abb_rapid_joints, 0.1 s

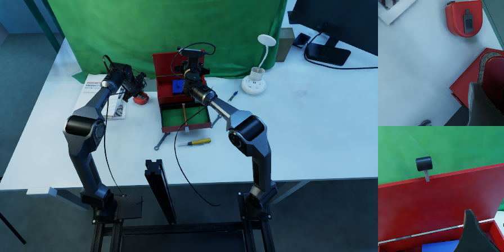R joints 39 114 -101 -66 40 82, 526 -53 280, 93 -4 -37, -7 -99 -7, 33. L joints -17 109 -99 2 61 -69, 456 190 171, 35 -9 -93, 76 -55 34, 19. Camera -199 -25 914, 54 -1 -84, -2 -100 0
T_ROB_R: MoveAbsJ [38.9,113.8,-100.8,-66.5,39.8,81.6], vmax, fine, tool0;
T_ROB_R: g_MoveTo 33.5;
T_ROB_L: MoveAbsJ [-17.1,108.7,-99.1,1.5,61.3,-69.1], vmax, fine, tool0;
T_ROB_L: g_MoveTo 18.7;

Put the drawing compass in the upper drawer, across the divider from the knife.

T_ROB_R: MoveAbsJ [31.5,115.8,-99.2,-54.9,40.6,76.5], vmax, fine, tool0;
T_ROB_R: g_MoveTo 32.2;
T_ROB_L: MoveAbsJ [-25.7,107.1,-100.7,1.7,65.2,-69.1], vmax, fine, tool0;
T_ROB_L: g_MoveTo 0.0;
